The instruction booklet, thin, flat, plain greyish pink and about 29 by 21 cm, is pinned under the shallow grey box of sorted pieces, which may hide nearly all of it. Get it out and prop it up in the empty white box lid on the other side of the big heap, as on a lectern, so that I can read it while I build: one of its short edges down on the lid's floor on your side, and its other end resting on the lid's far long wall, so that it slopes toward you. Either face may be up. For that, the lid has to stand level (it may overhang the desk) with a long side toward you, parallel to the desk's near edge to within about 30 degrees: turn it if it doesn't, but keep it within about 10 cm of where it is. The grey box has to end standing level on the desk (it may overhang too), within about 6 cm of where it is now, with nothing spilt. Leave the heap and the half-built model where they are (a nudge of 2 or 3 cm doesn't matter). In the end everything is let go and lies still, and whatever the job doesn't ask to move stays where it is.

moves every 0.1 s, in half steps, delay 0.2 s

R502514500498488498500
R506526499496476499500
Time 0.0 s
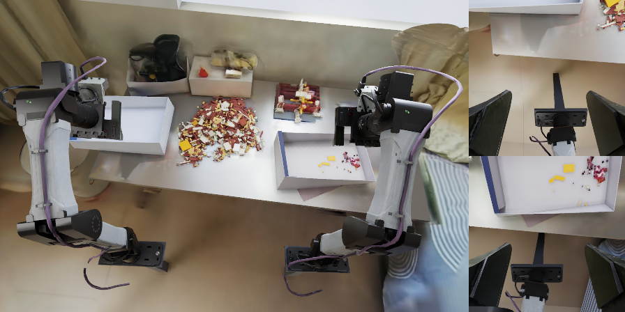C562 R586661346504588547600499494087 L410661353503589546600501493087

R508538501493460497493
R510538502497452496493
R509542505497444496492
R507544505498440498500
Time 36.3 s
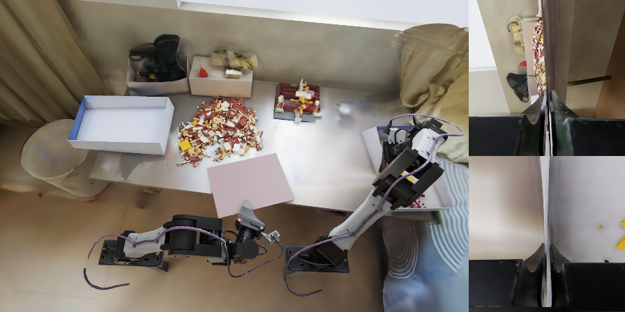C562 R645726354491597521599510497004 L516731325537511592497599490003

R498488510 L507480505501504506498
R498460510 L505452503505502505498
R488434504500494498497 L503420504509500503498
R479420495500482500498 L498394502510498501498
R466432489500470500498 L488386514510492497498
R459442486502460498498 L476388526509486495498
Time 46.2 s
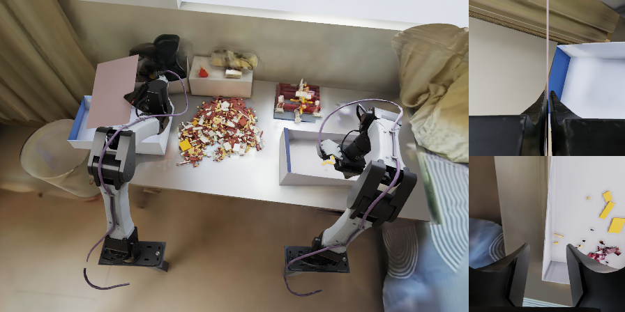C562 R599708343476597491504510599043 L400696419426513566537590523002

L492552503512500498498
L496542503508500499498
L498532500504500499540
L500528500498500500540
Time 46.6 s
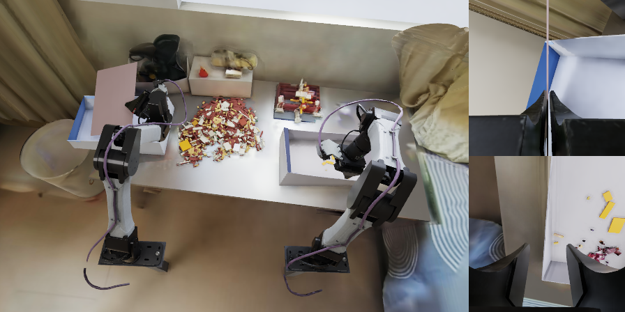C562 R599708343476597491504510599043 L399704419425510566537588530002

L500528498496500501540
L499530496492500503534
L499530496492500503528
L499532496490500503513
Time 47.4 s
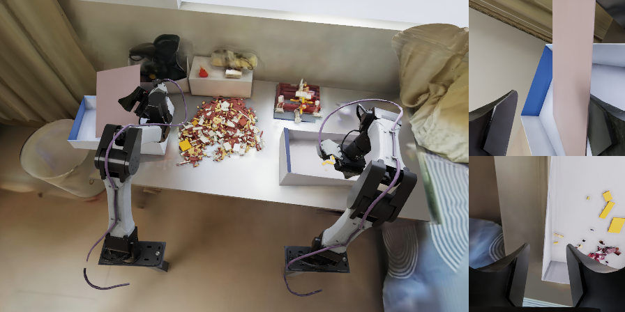C562 R599708343476597491504510599043 L399703420425507566538586534073

L507572505484514476500
L507578507483516468500
L507570505484518464500
L507556505486516462500
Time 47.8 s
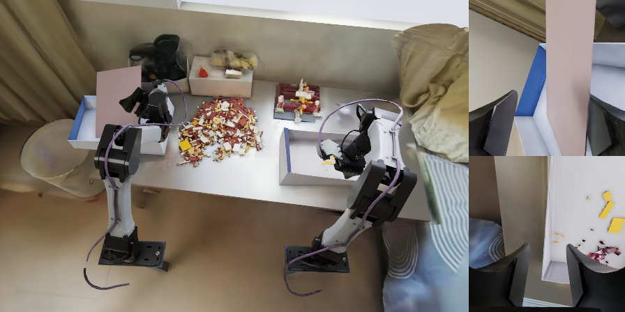C562 R599708343476597491504510599043 L399709421428514568546583532073

L509540505490516461500
L511526506494516460500
L513516508496516460500
L511514508498516460500
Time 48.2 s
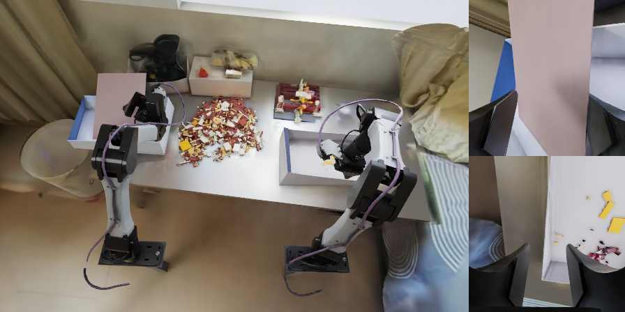C562 R599708343476597491504510599043 L399718422437529572562575524073

L511512508498514462500
L509508507497512466500
L509506505498508470500
L525496504499508478500
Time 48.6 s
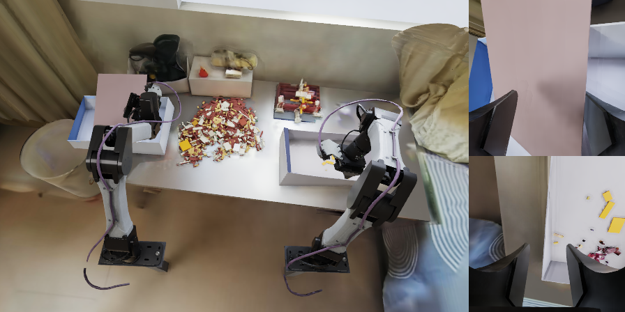C562 R599708343476597491504510599043 L399722423448540576576562520073

L539486506500506486500
L546464485501506492500
L550444466
L555430445
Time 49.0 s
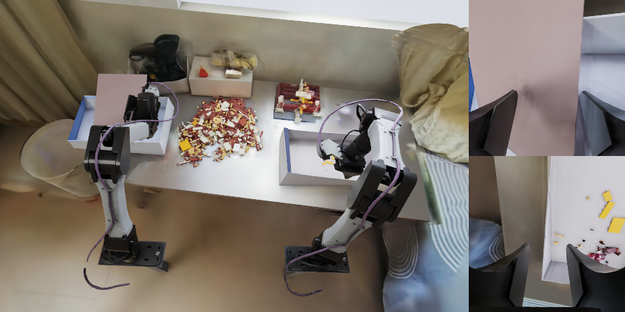C562 R599708343476597491504510599043 L401724423452544576581556518073

L550434428
L539446421492498501500
L530454417488496504500
L524454416488494504500
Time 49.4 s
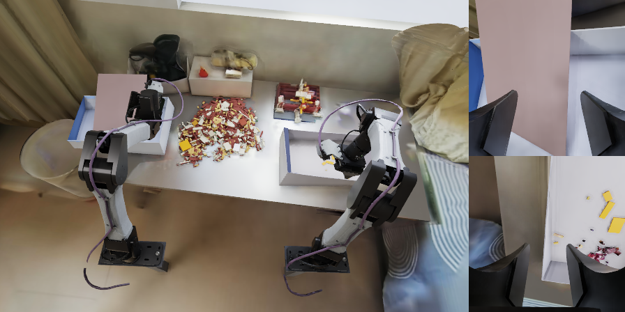C562 R599708343476597491504510599043 L410711417457541580583553518073

L520450414488494504500
L518442414488494504500
L517440412487494506500
L517444409485494506500
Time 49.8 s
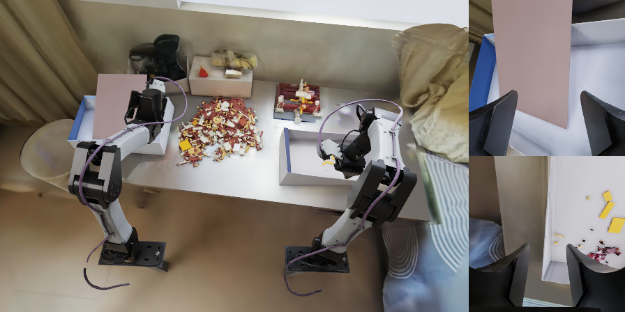C562 R599708343476597491504510599043 L415699408457541581584552518073

L515448409485494506500
L505474428485494506500
L497496450485494506500
L491512467485494506500
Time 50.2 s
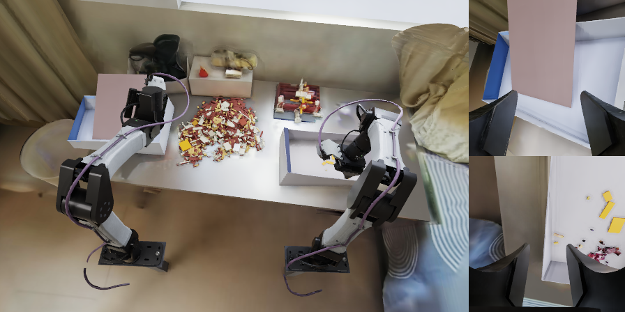C562 R599708343476597491504510599043 L419687399458541581584551518073

L492514475487494506500
L495510479489494506500
L495506481491496505500
L495504482493496507500
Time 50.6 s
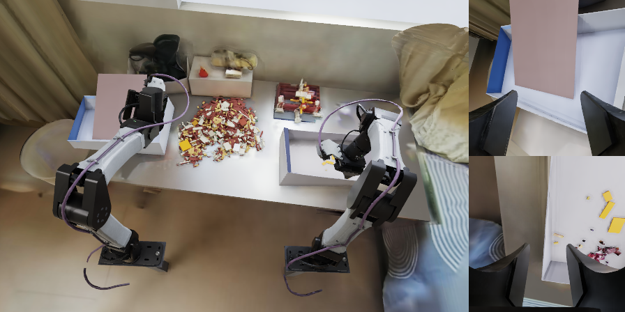C562 R599708343476597491504510599043 L418688397457543579583552517073

L496504484493496507500
L496504484493496507500
L498504484493496505500
L498504484493496505500
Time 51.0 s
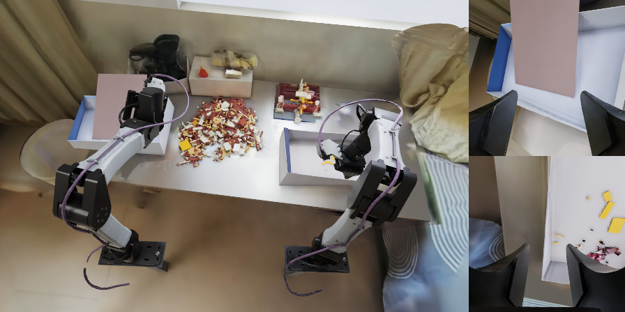C562 R599708343476597491504510599043 L418688397456543579583553517073

L498504484493496505500
L498504486493498505500
L498502486493498505500
L498504486493498505500
L498502486493498505500
L498502486493498505500
L498504486493498505500
L498502486493498505500
L498502486493498505500
L498502486493498505500
L498502486493498505500
L498502486493498505500
L498502488495498505500
L499498492
L499496494
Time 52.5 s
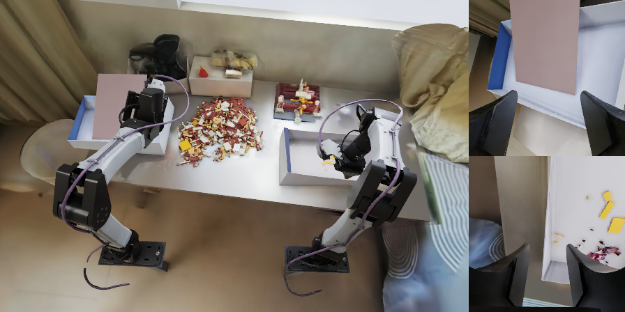C562 R599708343476597491504510599043 L418689396455545577583554516073

L499494496
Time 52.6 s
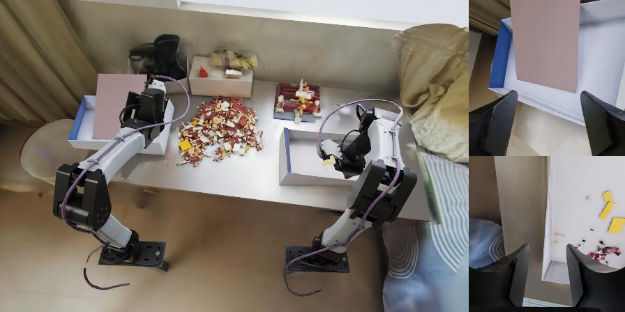C562 R599708343476597491504510599043 L418689395455545577582555516073

done
